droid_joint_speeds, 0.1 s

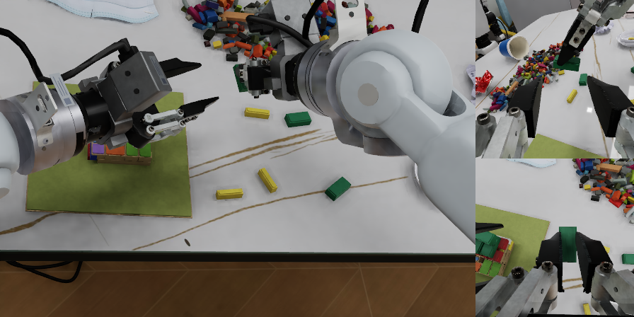R joints 49 21 -78 102 118 -41 27, 622 -303 129, 67 15 -73, 18 -98 -4, 15. L joints -25 -72 73 -86 -70 -4 -6, 598 -245 133, 45 -88 -18, -88 -39 -28, 44. Camera -15 -13 854, 55 -28 -78, -16 -96 23

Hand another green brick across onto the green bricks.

[-0.07, -0.06, 0.02, 0.03, -0.31, 0.02, -0.36, 1.00, -0.03, -0.13, 0.04, 0.37, 0.08, -0.17, 0.46, 0.54]
